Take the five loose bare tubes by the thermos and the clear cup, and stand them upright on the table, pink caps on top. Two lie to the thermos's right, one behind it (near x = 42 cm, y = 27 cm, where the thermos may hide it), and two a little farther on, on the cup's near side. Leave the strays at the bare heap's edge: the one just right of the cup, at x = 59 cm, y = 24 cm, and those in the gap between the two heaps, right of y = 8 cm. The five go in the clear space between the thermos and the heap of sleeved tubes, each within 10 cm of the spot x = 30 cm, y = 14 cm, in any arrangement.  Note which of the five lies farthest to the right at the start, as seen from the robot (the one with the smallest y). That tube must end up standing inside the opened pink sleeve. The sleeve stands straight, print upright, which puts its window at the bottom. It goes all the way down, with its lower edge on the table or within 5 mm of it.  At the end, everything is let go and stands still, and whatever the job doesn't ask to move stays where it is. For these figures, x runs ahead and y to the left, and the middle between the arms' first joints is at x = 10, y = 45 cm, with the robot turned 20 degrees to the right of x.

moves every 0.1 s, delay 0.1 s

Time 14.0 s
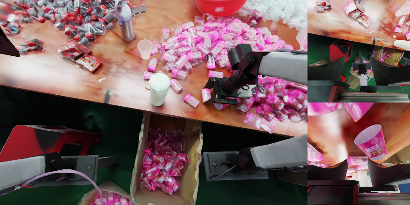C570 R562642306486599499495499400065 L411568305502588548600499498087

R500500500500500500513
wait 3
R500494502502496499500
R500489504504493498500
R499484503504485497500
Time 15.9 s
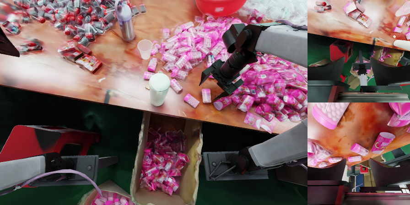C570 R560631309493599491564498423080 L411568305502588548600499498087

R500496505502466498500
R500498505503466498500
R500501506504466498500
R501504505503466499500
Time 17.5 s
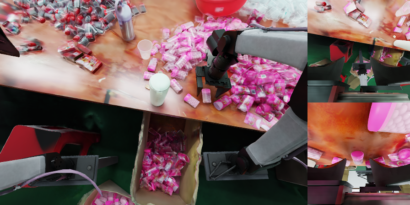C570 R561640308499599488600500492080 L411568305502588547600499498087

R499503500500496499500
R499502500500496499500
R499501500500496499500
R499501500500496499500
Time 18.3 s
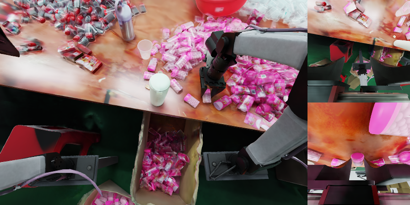C570 R561641308499599488600500494039 L411568305502588547600499498087

R500500500500498500491
R500500500500499500491
R500500500500500500491
hold
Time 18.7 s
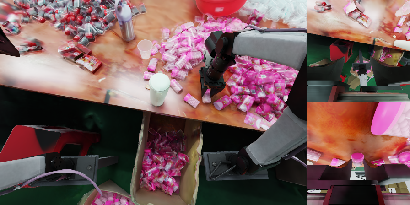C570 R561641308500599488600500496037 L411568305502588547600499498087

hold
R500494502501500500490
R500488504502499499490
R501482503507497499490
R502477504512495499490
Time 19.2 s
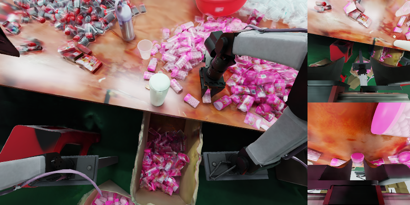C570 R561641308500599488600499497037 L411568305502588547600499498087

R501472506518493501490
R499471510522491502490
R497475513523490502490
R497478513523490502490
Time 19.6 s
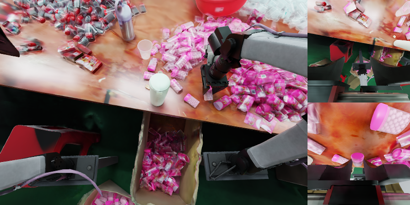C570 R561636310500600506600500504037 L411568305502588547600499498087

R496482514522490503490
R495484515521490504490
R492486516521489505490
R489489516521489506490
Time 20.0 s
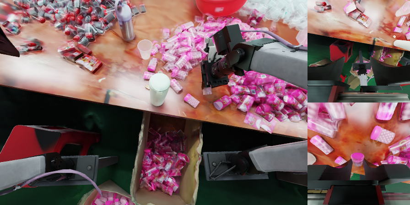C570 R559632316495595531599500515037 L411568305502588547600499498087

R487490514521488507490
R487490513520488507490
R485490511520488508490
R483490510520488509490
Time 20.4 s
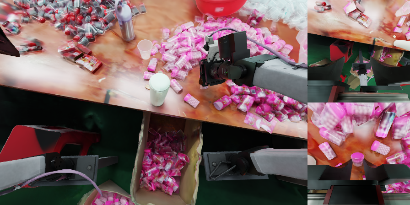C570 R556632323487583553597500525035 L411568305502588547600499498087

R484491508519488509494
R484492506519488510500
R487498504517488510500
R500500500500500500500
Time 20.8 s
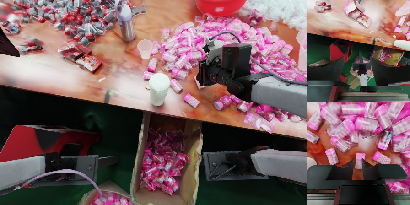C570 R552631328474566570594500535026 L411568305502588547600499498087

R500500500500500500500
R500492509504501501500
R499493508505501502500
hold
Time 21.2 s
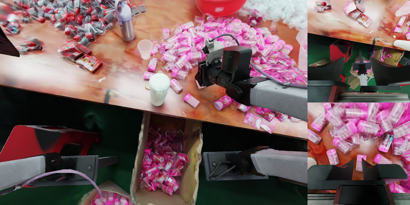C570 R551631329472564572593500537026 L411568305502588547600499498087

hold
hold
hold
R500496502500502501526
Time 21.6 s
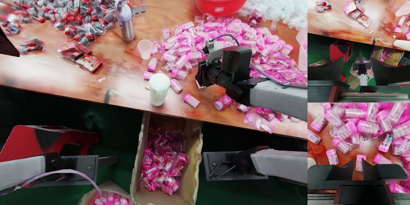C570 R551631329473564572593499536026 L411568305502588547600499498087

R500494504500503501526
R500495504495504499514
R499495503491505498500
R502491506488507498500
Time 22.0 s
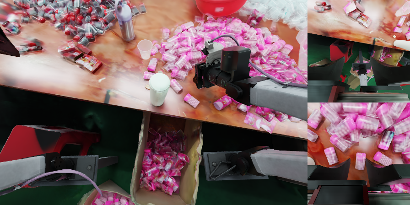C570 R552633327475569568594499535052 L411568305502588547600499498087

R505487506488509497500
R504487508493507499500
R505488509495507499500
R506490507494507500500
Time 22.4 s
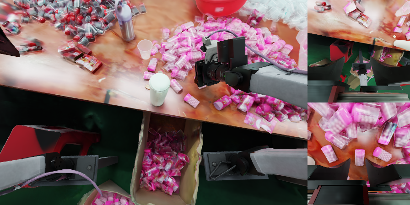C570 R554633325483580557595499530052 L411568305502588547600499498087

R506492506493507499500
R506491508496506500500
R505491508495506500500
R504491506493505499500
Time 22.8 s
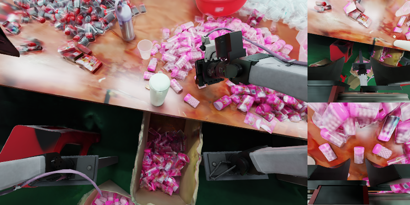C570 R555634324487586549596499527052 L411568305502588547600499498087

R502491506495504500500
R500490506498503501500
R500490506
R500490508501502502500
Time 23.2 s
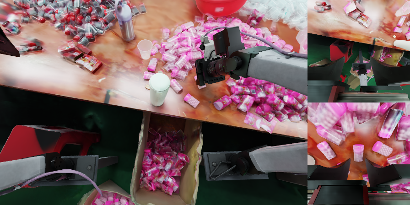C570 R556634323489590542597500526052 L411568305502588547600499498087

R500491508502502502500
R500491508502502502500
R500491508501502502500
R500491508501502502500
R500493507501502501500
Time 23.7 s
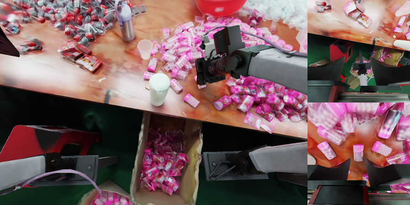C570 R556632323489590543597500526052 L411568305502588547600499498087

R500497503
hold
hold
hold
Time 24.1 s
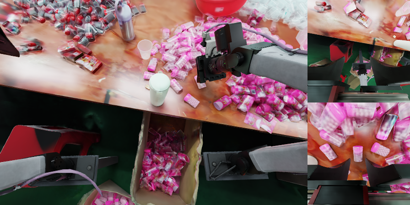C570 R556631324489589543597500524052 L411568305502588547600499498087

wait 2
R500500501
R499500502
R499502502495500499500
R499504502491500498500
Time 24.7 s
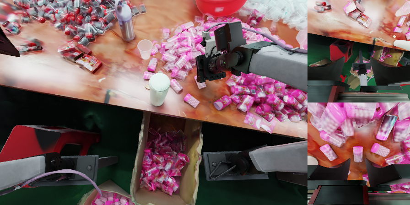C570 R556631325489590542597500524052 L411568305502588547600499498087

R499509503487500497500
R499513502484501497500
R499510502489501498500
R499510501491500498500
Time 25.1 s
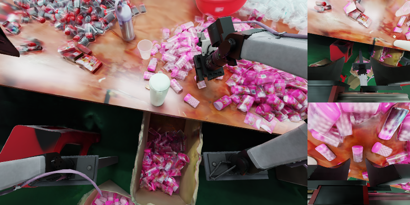C570 R556635325494596526597500523052 L411568305502588547600499498087

R499508499492500498500
R499510499491500498500
R499508499494500499500
R499507499495500499500
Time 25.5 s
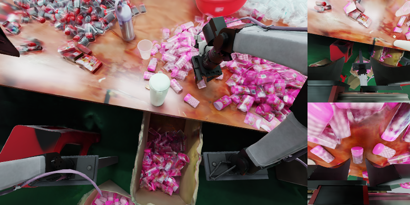C570 R556638324496599516597500523052 L411568305502588547600499498087

R500506498494500499500
R500507498494500499500
R500508498496499499500
R500506498
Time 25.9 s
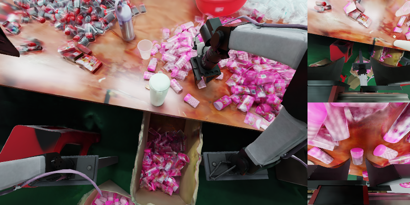C570 R556640324498599510597500523052 L411568305502588547600499498087

R500504499
R500502499
R499502499
R500502499
R500502499
R499502499
R499502499
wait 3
R500501499499500500475
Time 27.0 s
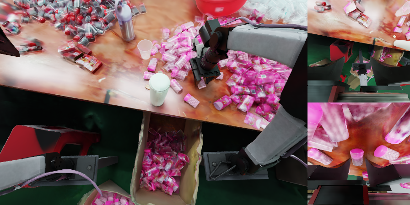C570 R557641324498600509597500523052 L411568305502588547600499498087

R500501499499500500475
R499500499499500500486
R499500499499500500491
R500500500499500500491
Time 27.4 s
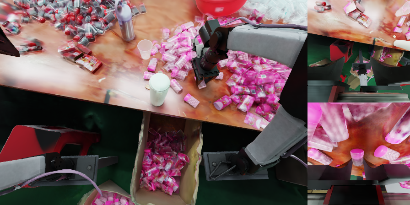C570 R557641324498600509597500523036 L411568305502588547600499498087

R499500500499500500491
R499496501501498500490
R500492503502496500490
R497484502502489501490
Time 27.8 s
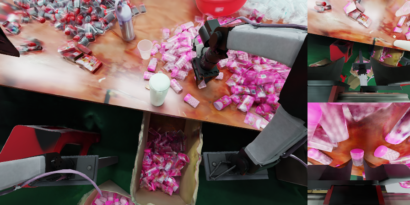C570 R557641324499600508597499523036 L411568305502588547600499498087

R494476501503482501490
R494475498504476501490
R495476495504473501490
R497479491504471501490
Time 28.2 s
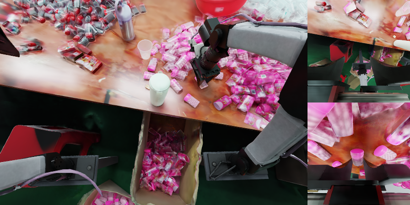C570 R557638322498600505593500537036 L411568305502588547600499498087

R499483487504471501490
R501490483503471501490
R501495483503471501490
R501497484504471502490
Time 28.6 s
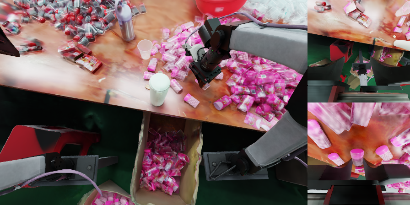C570 R557636319496600505580500560036 L411568305502588547600499498087

R502497483504470502490
R502497483504470502490
R501498485504472502490
R499497489503478502490
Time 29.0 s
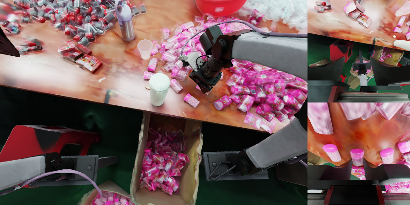C570 R558638313494600504561501579036 L411568305502588547600499498087

R499497491503480502490
R499498493503482502490
R499497493503485502490
R498498495503487502490
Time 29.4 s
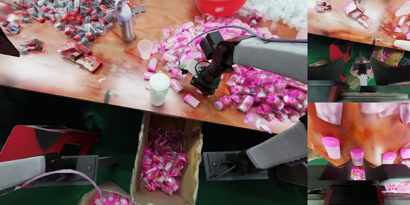C570 R559640311493600502546501589036 L411568305502588547600499498087

R498499496503488501490
R498500497502492501490
R499500497501495501490
R499499497
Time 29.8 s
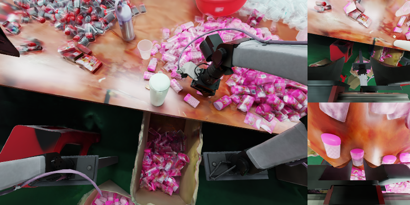C570 R560641310493600502538501593036 L411568305502588547600499498087

R499499496
R499499496
R499499496
R499499496
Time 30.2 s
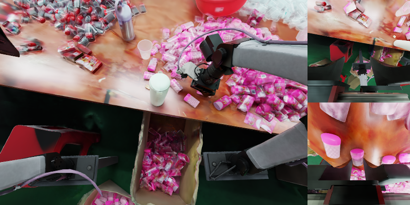C570 R560641311492600502537501593036 L411568305502588547600499498087

R499499496
R499499496
R499499496
R499499497
R499499498
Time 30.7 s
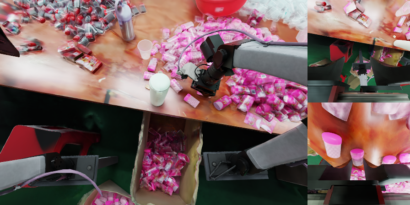C570 R560641310492600503536500593036 L411568305502588547600499498087

hold
hold
hold
hold
R499499501500500500524
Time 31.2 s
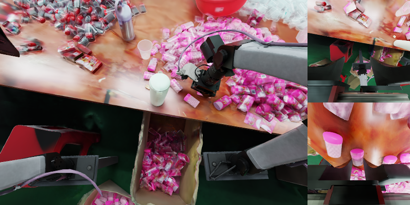C570 R560641310492600502535501593036 L411568305502588547600499498087

R499499501500500500524
R500499501500501500516
hold
hold
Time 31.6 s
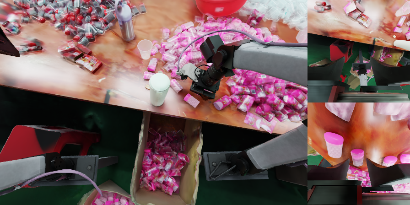C570 R559641309491600502535501594059 L411568305502588547600499498087

hold
R503498503501502497500
R506497505501504494500
R506496508501505488500
R505495511501504484500
R501499511498502481500
R500504508496501480500
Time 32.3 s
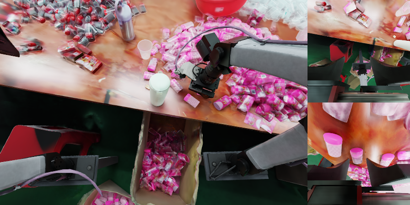C570 R559639310500600502537499593059 L411568305502588547600499498087

R501505507497501485500
R502505506498501487500
R502504505497500488500
R501507503497499491500
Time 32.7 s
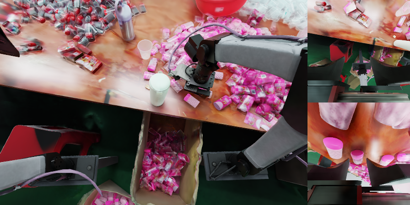C570 R558639310513599495535500594059 L411568305502588547600499498087

R501509501497499493500
R503507501498500495500
R503506503499500496500
R503504504500500496500
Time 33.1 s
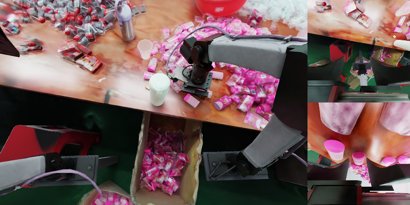C570 R557641309516598492534502594059 L411568305502588547600499498087

R502504504500500496500
R502504504500500496500
R502504504500500496500
R503503503500500497500
R502501502
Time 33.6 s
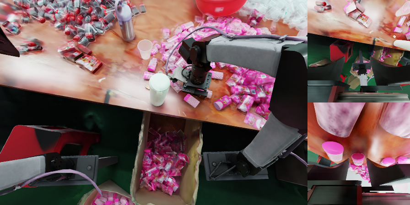C570 R558641310519598492534501594059 L411568305502588547600499498087

hold
hold
hold
hold
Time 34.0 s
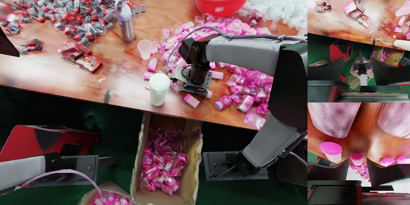C570 R558642310520598492534500594059 L411568305502588547600499498087

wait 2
R500500500500500500468
R500500500500500500468
R500500500500500500483
R500500500500500500491
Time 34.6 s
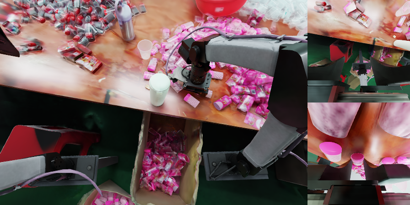C570 R558642310520598492534500594037 L411568305502588547600499498087

R500500500500500500491
R500500500500500500491
R497496500500499503490
R494491501500499506490
R495486500501501511490
R497482499503503517490
R495477504507505522490
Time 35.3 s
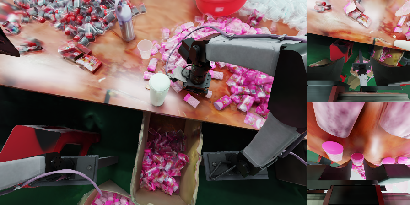C570 R557641310517598491535502594037 L411568305502588547600499498087

R496475506510508524490
R492479509511509525490
R490482508509509525490
R489485509509509525490
